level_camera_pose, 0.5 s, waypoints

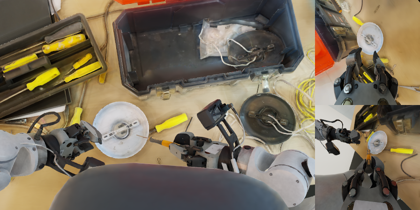R 37 850 53, -86 44 26, 52 72 46, 13. L -150 891 70, 60 77 22, -45 55 -70, 29. Camera 1027, 0 99 17, 100 0 0
R509712263414544526552572546013 L462723268560577522455555430029

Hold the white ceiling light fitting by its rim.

R514715263415546528550548572000 L457734262560569541447572456030
